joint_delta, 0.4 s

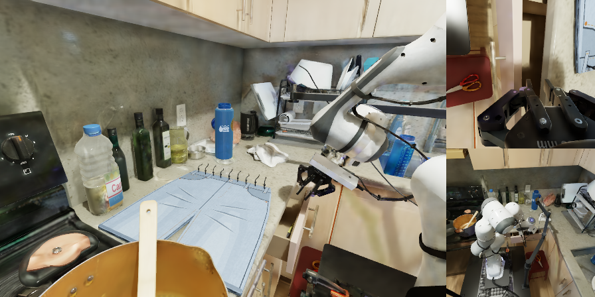R joints 24 -17 -83 -157 23 166 5, 286 -343 22, 42 3 -91, 91 3 42, 27. Camera 201 372 432, 47 -81 -34, -86 -51 1

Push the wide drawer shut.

R444520523498569469413501
